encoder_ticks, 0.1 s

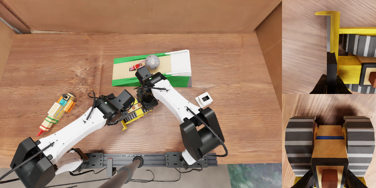R joints 31 103 73 -59 -15 95, 267 -44 78, -9 24 -97, -90 -44 -3, 31. L joints -45 86 57 -56 -6 -70, 206 76 87, 14 0 -99, 44 -89 6, 8. Camera 53 -33 850, 33 0 -95, -1 -100 0
2399,3223,2880,1372,1872,3124,31,1542,3026,2698,1415,1978,1247,8

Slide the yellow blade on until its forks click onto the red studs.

2409,3223,2875,1365,1867,3129,0,1540,3025,2701,1398,1990,1244,0
